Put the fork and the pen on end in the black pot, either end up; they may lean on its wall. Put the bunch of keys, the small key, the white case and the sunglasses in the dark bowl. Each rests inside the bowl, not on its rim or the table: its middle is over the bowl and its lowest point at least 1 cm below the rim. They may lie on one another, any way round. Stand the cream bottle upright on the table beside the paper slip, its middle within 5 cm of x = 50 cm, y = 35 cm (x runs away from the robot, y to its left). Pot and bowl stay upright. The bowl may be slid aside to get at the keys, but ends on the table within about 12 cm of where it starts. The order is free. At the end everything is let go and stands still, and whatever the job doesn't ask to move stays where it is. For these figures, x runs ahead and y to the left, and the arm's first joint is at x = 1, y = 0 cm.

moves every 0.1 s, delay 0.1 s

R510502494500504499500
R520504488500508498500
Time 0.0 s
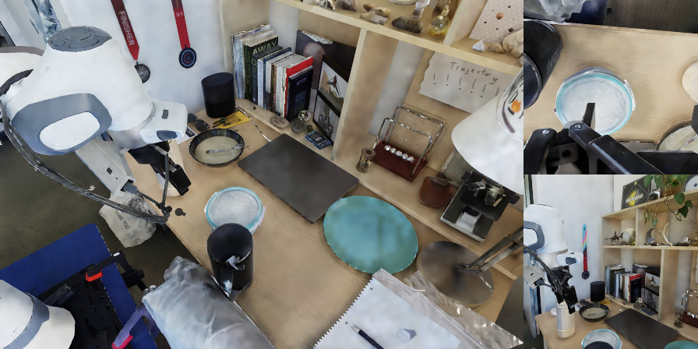C547 R446625362507598518426493567088e353525277

R532506480499513497500
R542508475499516496500
R545508473498516496500
R547508474498517495500
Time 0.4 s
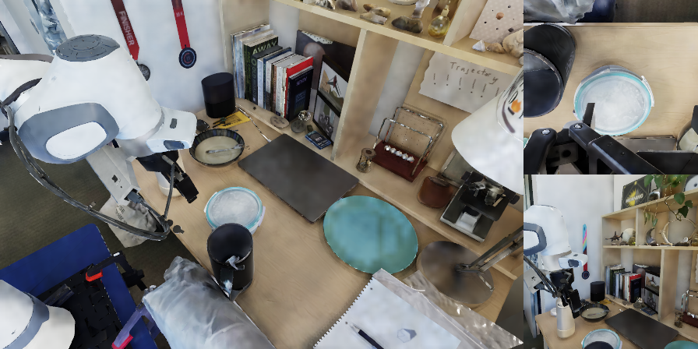C547 R453627357511598517434494575088e354524279

R548508474498517495500
R549508474498518495500
R537506481498513497500
R538506481498513497500
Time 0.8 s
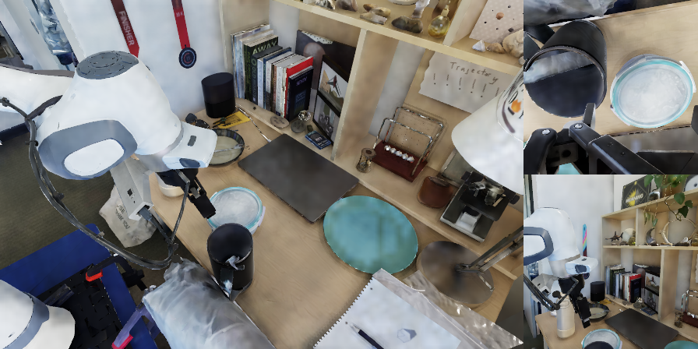C547 R465629350517597514447497585088e358523284

R540506480498515496500
R546508477498517495500
R536506482499513496500
R537508481499513496460
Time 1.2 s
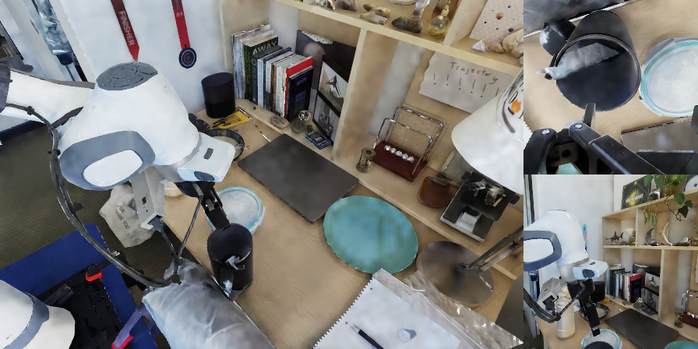C547 R476632344522597511460499592088e364522289

R540509480498514496460
R545510476498516495460
R536508482498512497460
R537510482498513497468
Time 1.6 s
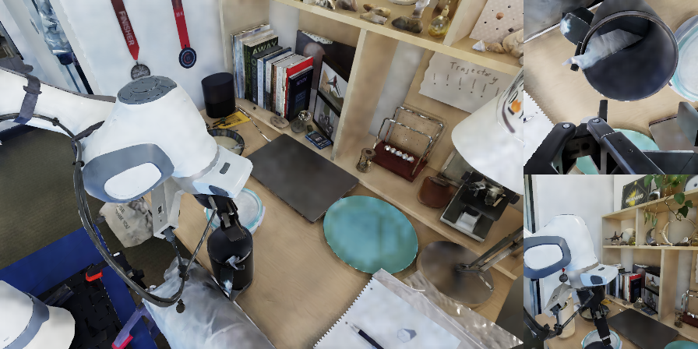C547 R484634339526596507471500596062e370521292

R540511482499514496477
R545512478498516495486
R536510483499512496495
R537512483499513496500
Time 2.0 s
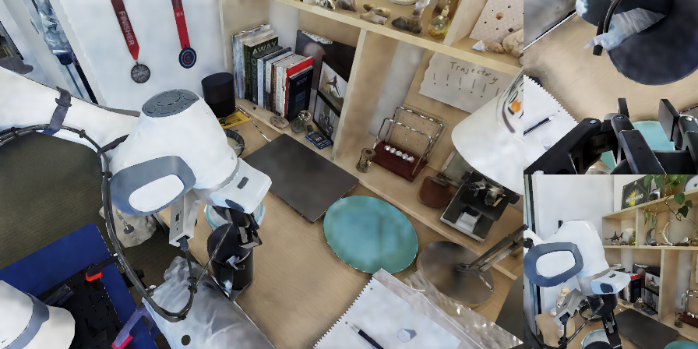C547 R494637334529596503484502599034e377521296

R539514482499514496500
R543516478498516495500
R535513483499512496500
R536515483499513496500
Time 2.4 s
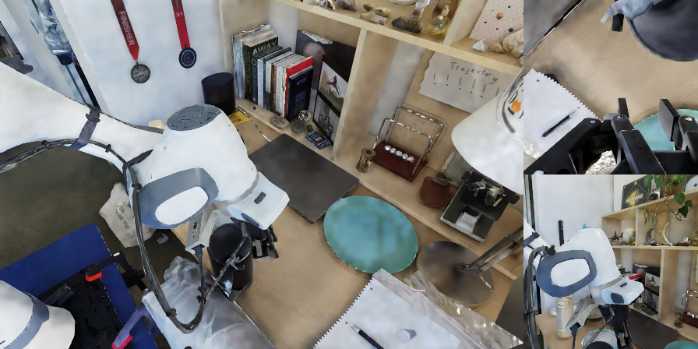C547 R503641328532595498497503600034e386523298

R538516481499514496500
R542518477499516495500
R545521474499517495500
R546523473499517495500
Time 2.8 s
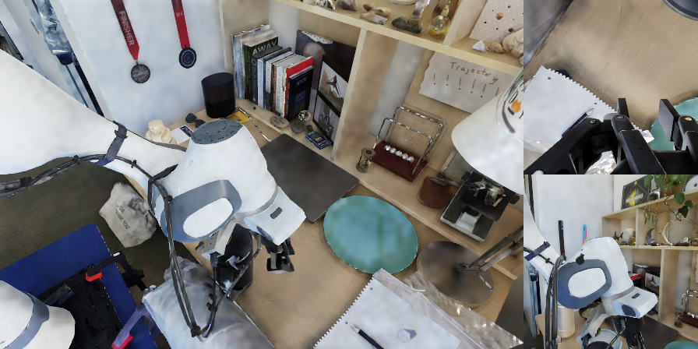C547 R512646323534594493511503599034e395525301

R546524474499517495500
R546525474499518495500
R546525475498518494500
R546525476498517494500
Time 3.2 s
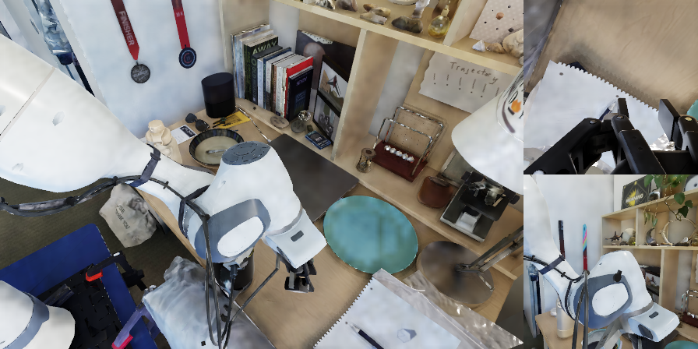C547 R524654314535592485531503595034e408531304

R545525477498517494500
R545525478498517494500
R545525478498517494500
R543524478498516494500
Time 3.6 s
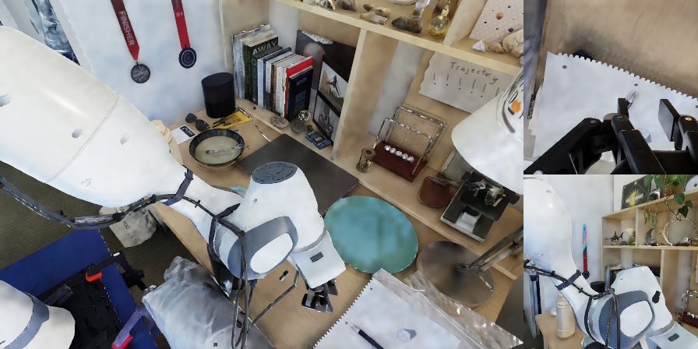C547 R534661308536591479546502589034e417537307

R539521480498514495500
R535518483498513495500
R529514486498511496500
R524511490499509497500
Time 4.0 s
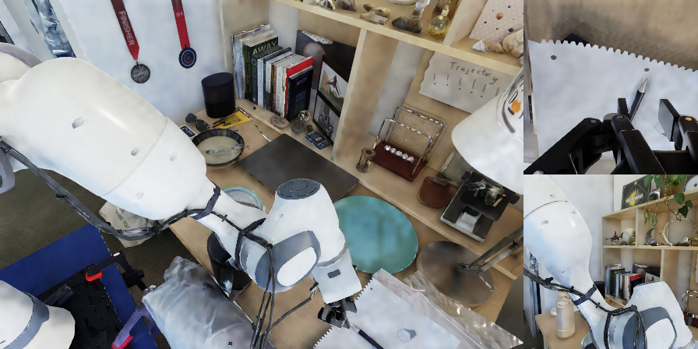C547 R543668302536589473557501582034e426544310

R520508492499508498500
R516506493499507498500
R513505493499507499500
R511504494499506499500
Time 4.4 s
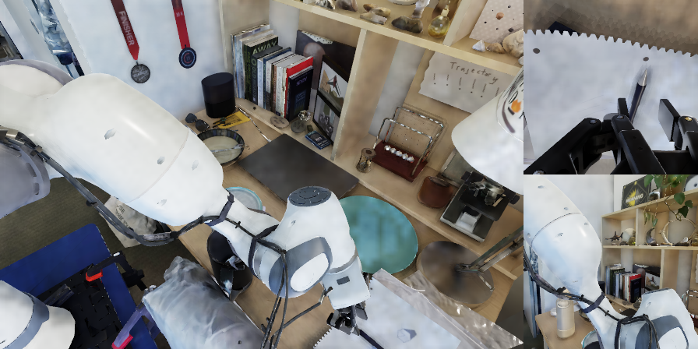C547 R548671300537588471562500578034e430549311

R510504494499506499500
R509504494499506499500
R508503495499506500500
R506502497499505500500
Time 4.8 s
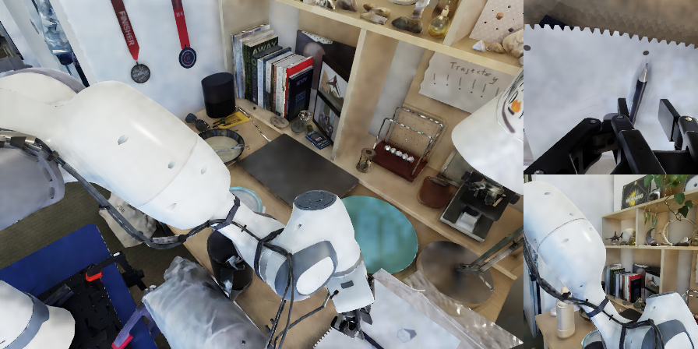C547 R551672298537588470565499576034e432551312

R504500498499504500500
R502499499499503500500
R501499499
R501498499
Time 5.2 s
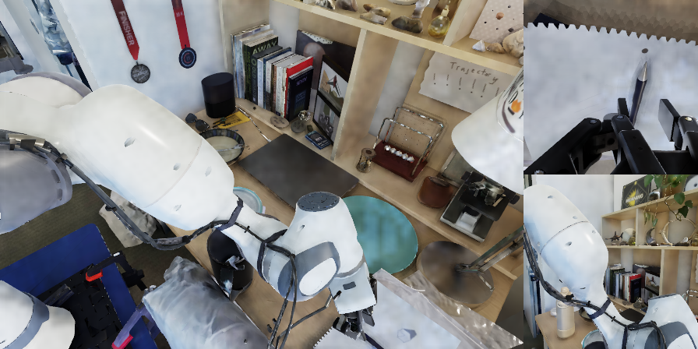C547 R552673298537588469566499575034e432552312

R501498499
R501498499
R501498499
R501498499
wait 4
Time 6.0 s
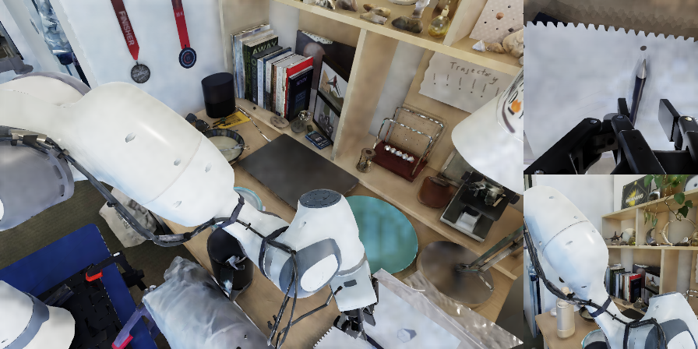C547 R552672298536588468567500574034e432552313

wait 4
R500503501
R499506501
R499508502
R500509503
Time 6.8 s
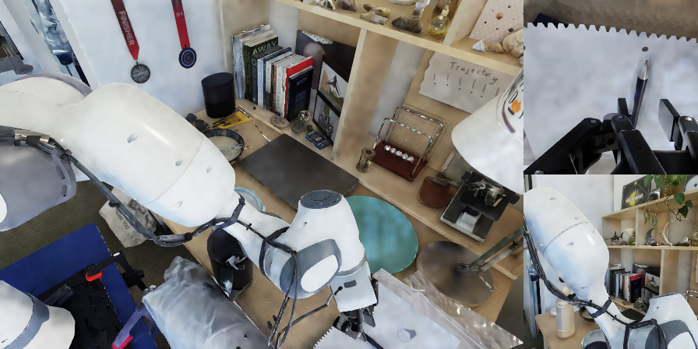C547 R552673298536588467568500574034e433553313

R501510503
R502508503
R502509503
R502509503501498499500
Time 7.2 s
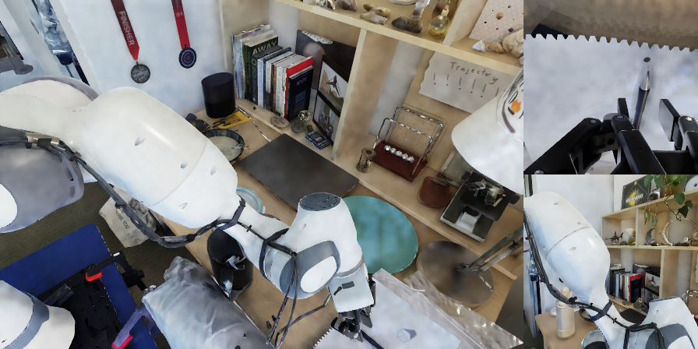C547 R551676298535588467568501573034e433554314

R503508503
R503509503
R504509503
R504509503
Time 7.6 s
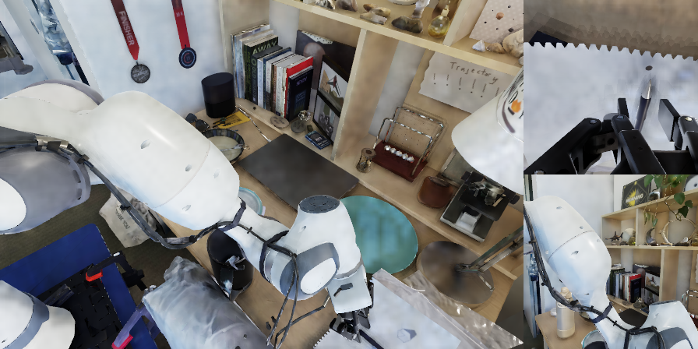C547 R551678298534588467568502573034e434555314

R504509503
R504508503
R504508502
R504508502
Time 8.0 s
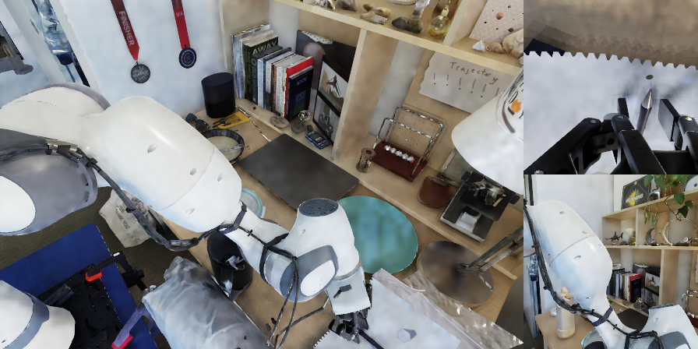C547 R551681299534588467568502574034e435557315

R504508502
R504510502
R500500500500500500500
hold
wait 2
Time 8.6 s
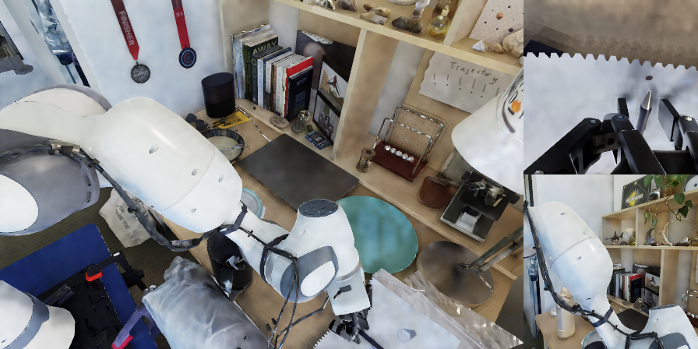C547 R551681299534588467568502573034e435557315

R500500500500500500466
R500500500500500500466
R500501500500500500470
R499501501500499500479
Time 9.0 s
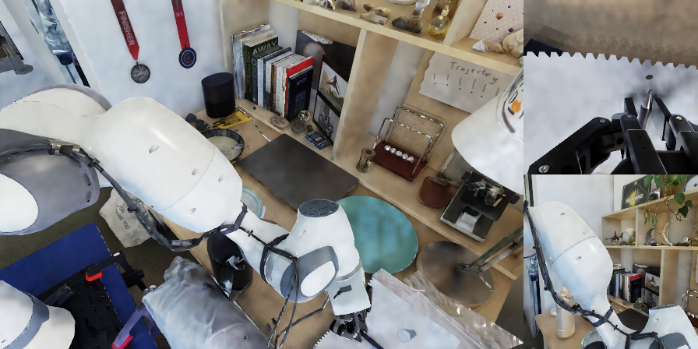C547 R551681298534588467568501573013e435557315

R499501501500499500488
R499501501500499500490
R499501500500499500490
R499501500500499500490
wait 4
R499492500
R500484500
R499470500
R499457501
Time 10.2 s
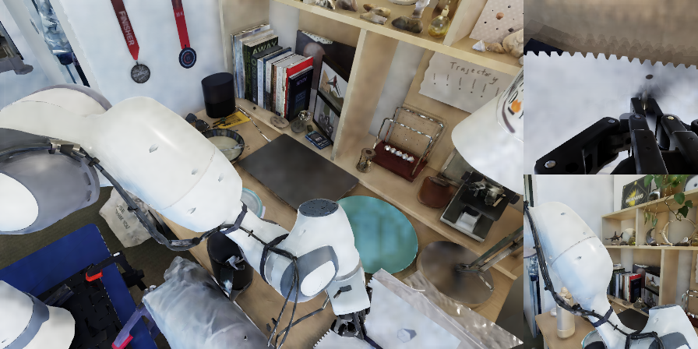C547 R551680298534588466568502573010e435556315

R498453501
R494455501
R491468501
R489481501
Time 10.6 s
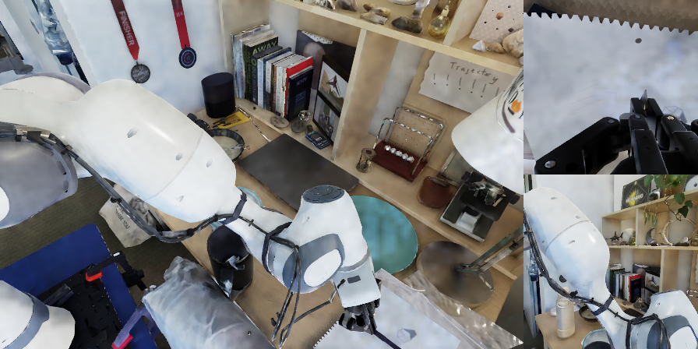C547 R554670298536587466567500574010e432552314

R488491501501501503490
R489495501501501503490
R491495502
R494494502
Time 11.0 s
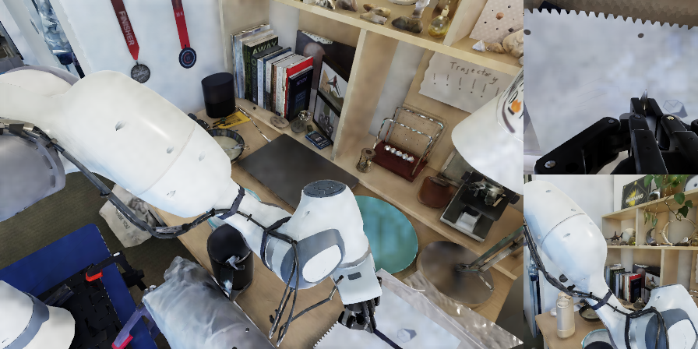C547 R552668298535587466568501573010e431550313

R494494502
R495494502
R495494502
R495494502
R495494502
R495494502
R495494502
R496496502
R497498501
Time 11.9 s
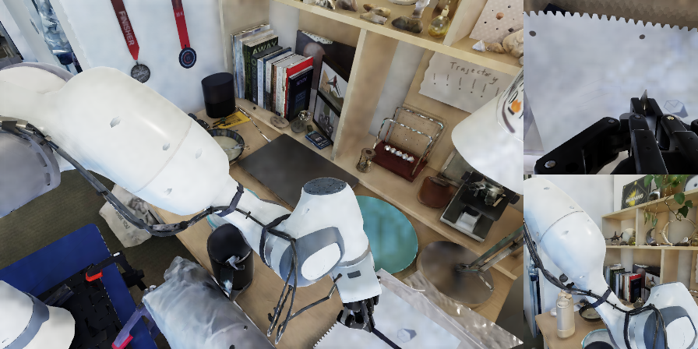C547 R551666298534588466568502573010e430550313

hold
hold
hold
hold
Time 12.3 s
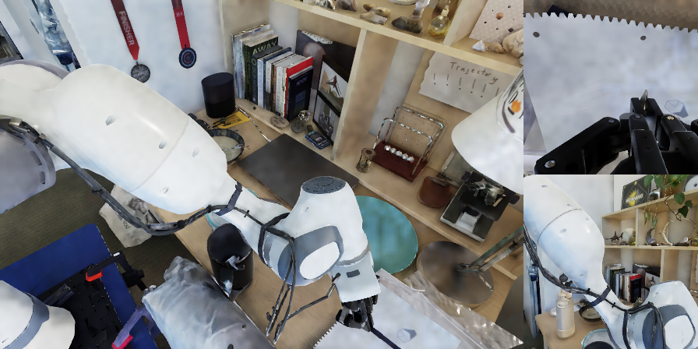C547 R551666299534588466568502573010e429549313

hold
R493493506503499503490
R485485511505499505490
R472472519509499510490
R462461525512499513490
R453453529515498515490
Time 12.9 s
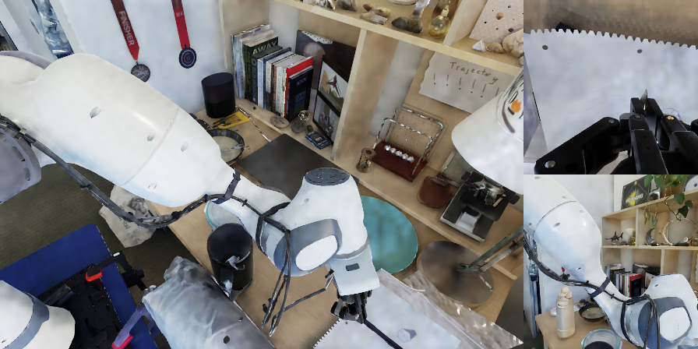C547 R546663303527592471567503574010e426545311

R449450530516498515490
R447450529516498516490
R446452528516499516490
R447454527515499515490
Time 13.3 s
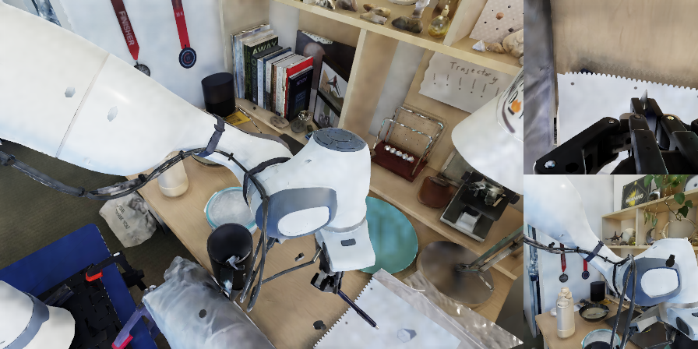C547 R531648313510599487565504576010e416536306

R449456526515499515490
R450457525514499514490
R451458523514500514490
R450459522514500514490
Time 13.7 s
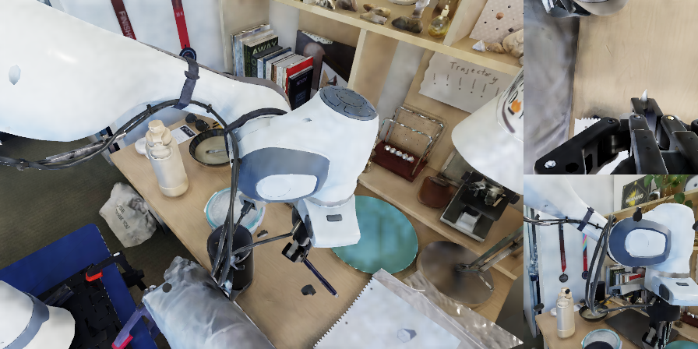C547 R513633323492600502563503578010e406529303

R450460520515501515490
R455466516514501515490
R461472513513502514490
R473482507510502511490
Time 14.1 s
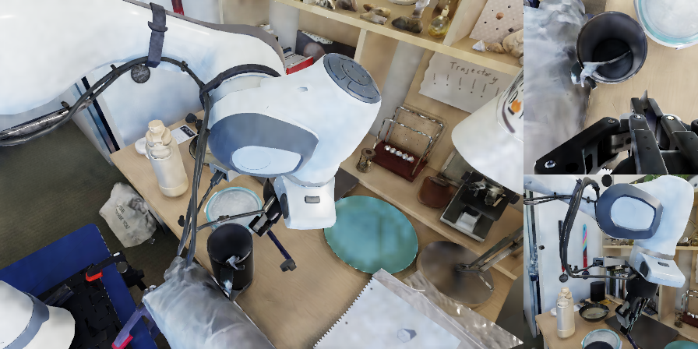C547 R495621332474595517560502580010e398526301

R476485506511502513491
R474487507513502515491
R473487507515502517490
R474486506515502517491
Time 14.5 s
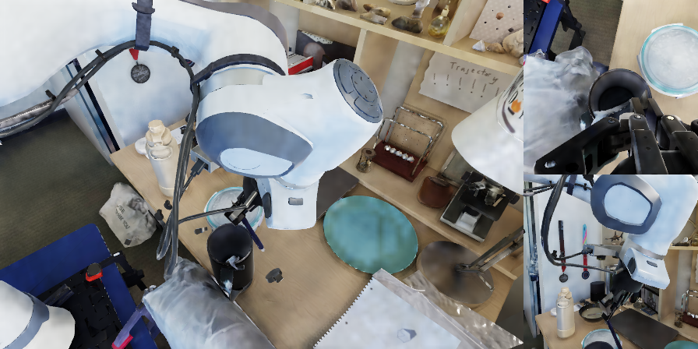C547 R482615336459586529559501581010e396525299

R479500504513502516491
R483514502512502515491
R494534498507503511490
R502549495503503507491
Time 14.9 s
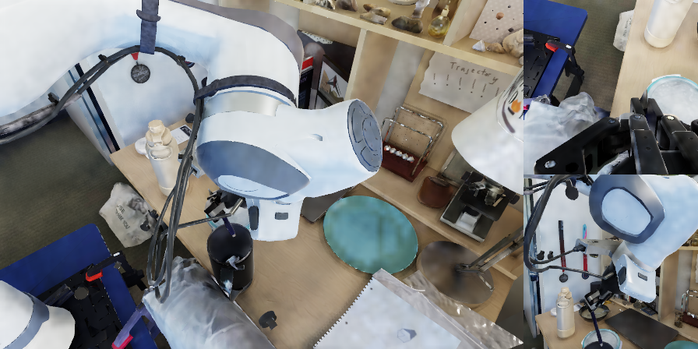C547 R472612340445573541557498582010e397526298

R508546493500503504491
R513549493498504501491
R516551493497505500491
R516545492497505499491
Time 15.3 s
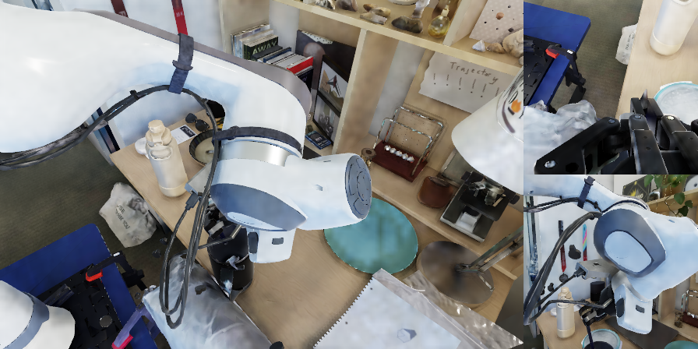C547 R469623340440568542556498583010e402528299

R515546493497505499491
R515545493497504499491
R515543493497504498491
R515535493496504498491
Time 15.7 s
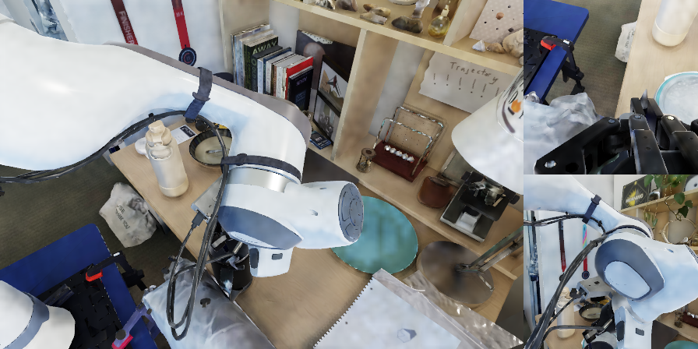C547 R469633340440567543556498582010e406529300

R515532493496504498491
R515529493496504498491
R515528494496504498491
R514526494496504499491
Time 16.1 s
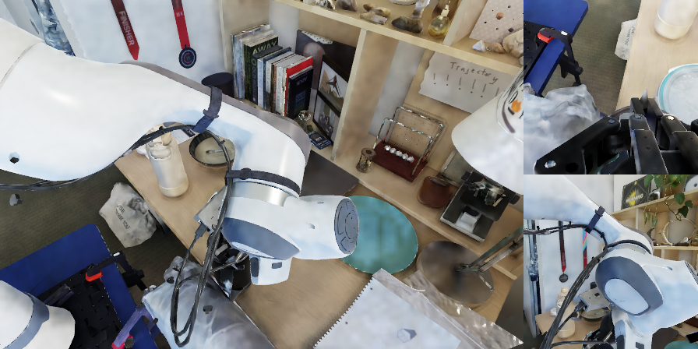C547 R470639340440567543557498582010e409531300

R514525494496504499491
R514525494496504499491
R514525494496504498491
R514525494496504498491
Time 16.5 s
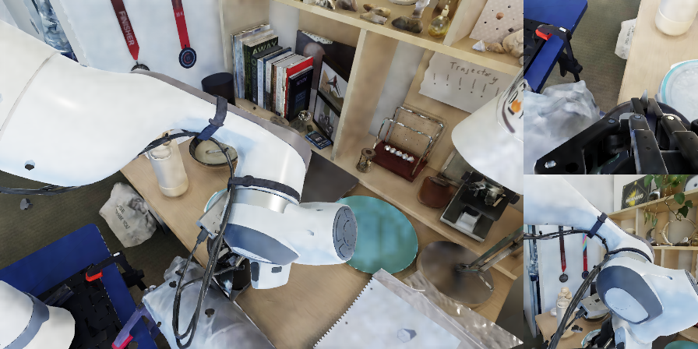C547 R470642340440567543557498582010e410532301

R514522494496504498491
R514519494496504498491
R514516494496504498491
R513515494496503498514
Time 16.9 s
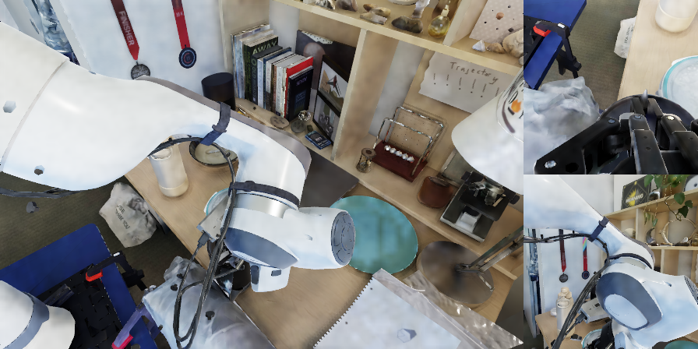C547 R470645340440567544557498582010e411532301

R513514494496503499511
R513514494496503499511
R513514494496504499500
R513514494496504499500
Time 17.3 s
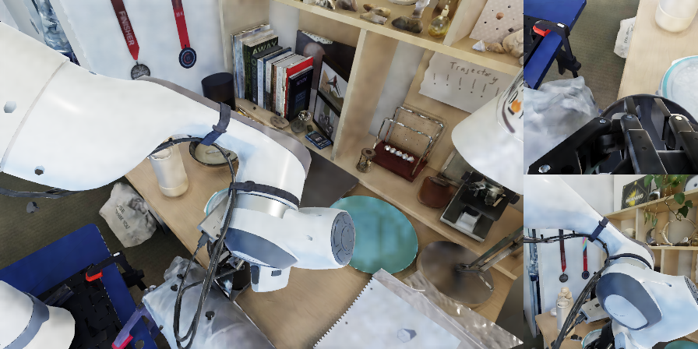C547 R470645340440567544557497582021e411532301

R513514494496504499500
R513514493495503499500
R513515493495503499500
R512513493496503499500
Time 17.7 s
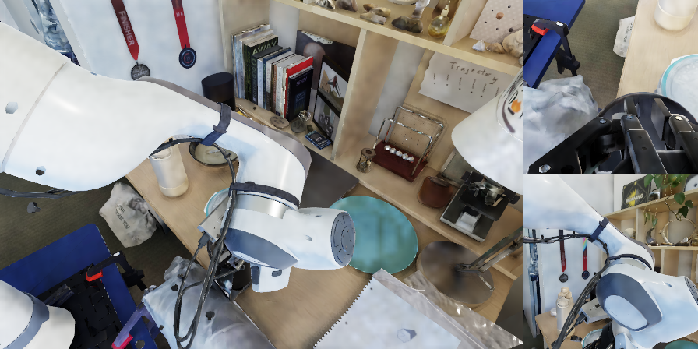C547 R470645340441567544557497582021e411532301

R511511494496503499500
R511509494496503499500
R510509494496503499500
R510508494496503499500
R510508494496503499500
R510508494496503499500
R510508494496503499500
R510508494496503500500
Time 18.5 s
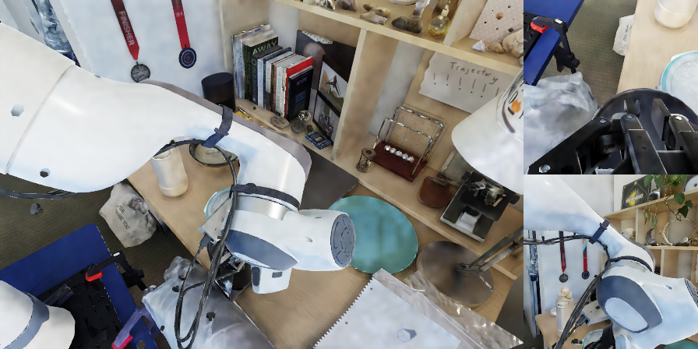C547 R471646340441568544558497582021e412533301

R508507495496502500500
R506506496497502501500
R505504497
R505503497
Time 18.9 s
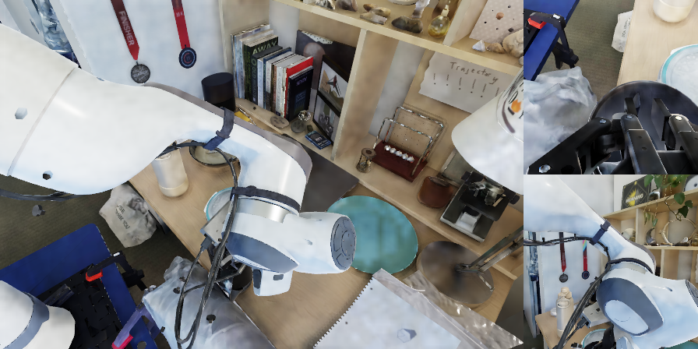C547 R472648339442569544559498581021e412533301

R505502497
R505502497
R505502498
R505502498
R504502498
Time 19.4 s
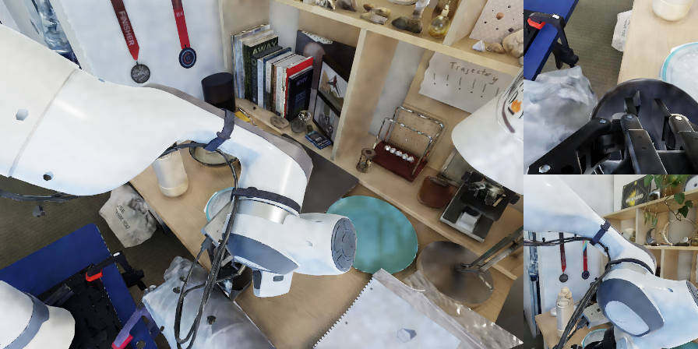C547 R472648339442569544560499580021e413533301

R503502499
R501501499
hold
hold
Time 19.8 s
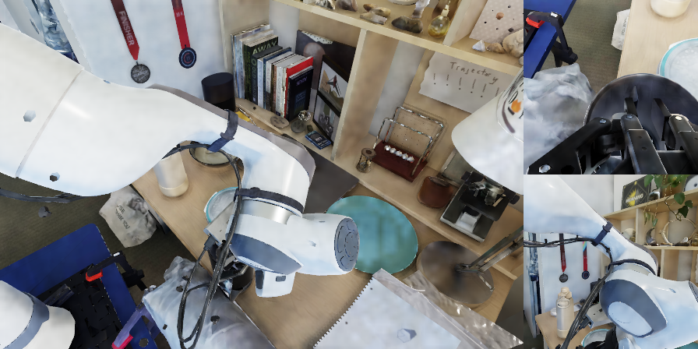C547 R473648339443569544560500580021e413533301

hold
R499500498
R499500498
R498500498
R498500499
R498500499
R501488496
R504477494499498499500
R506464503497497495500
R506454513495495491500
R501460529493494486500
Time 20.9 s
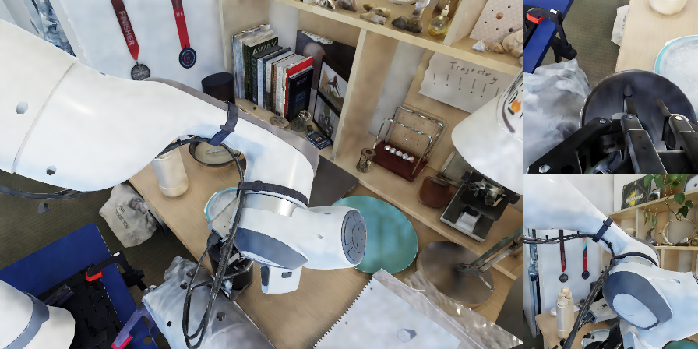C547 R477645339445572542559499580021e412533302

R496471540492494484500
R493484537493495485500
R489495538493495485500
R488500536493496485500
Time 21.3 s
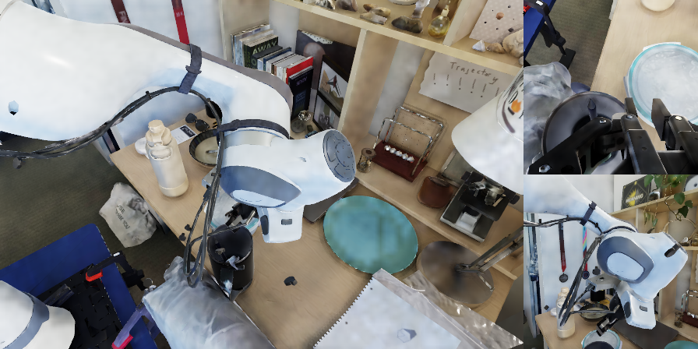C547 R479636351454582534554496584021e404529304

R489502536493496484500
R488501538493496485500
R488500540493496485500
R489500540493496485500
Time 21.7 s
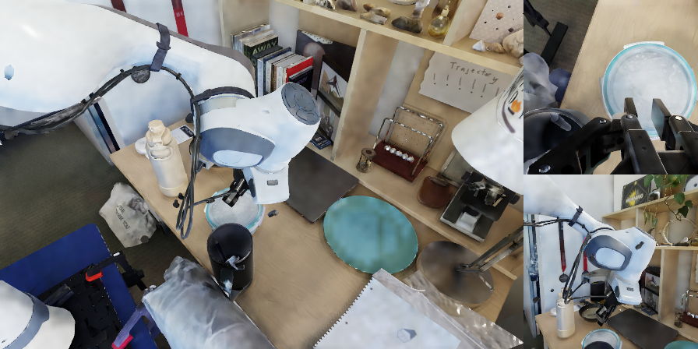C547 R478637364465590527549493587021e399527307

R490500527495497489500
R490501527495498490517
R492502528495498490517
R492503534495497489514
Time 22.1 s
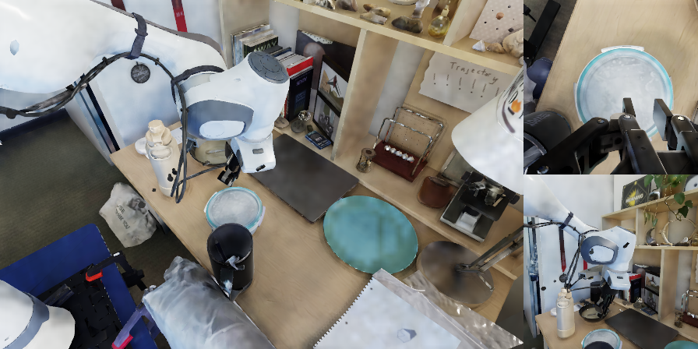C547 R477637377476595521546492589029e396526309

R491503526496498491505
R492504529496498492500
R494506530496498492500
R496508536496498491500
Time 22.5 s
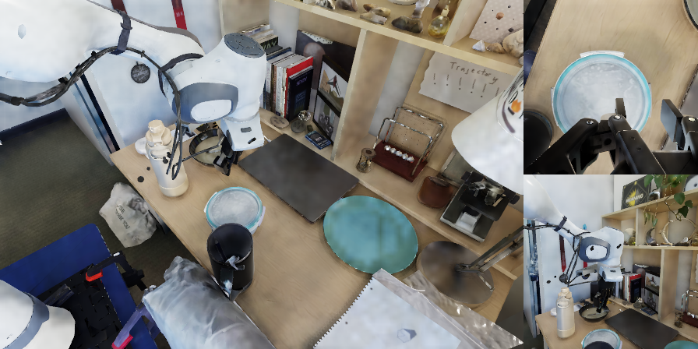C547 R475637387484597517543491590038e394526312

R496508529497498493500
R497508533497498494500
R500507536496498494500
R501507542496498493500
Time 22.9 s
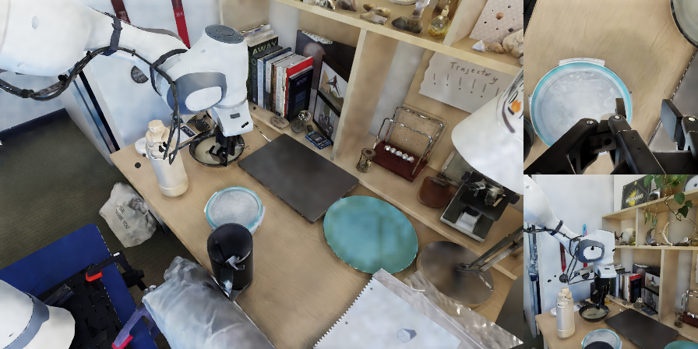C547 R472638397492599514540490591038e395527315

R501507534497498495500
R499509535497498495500
R500510536497498494500
R499511542496498492500
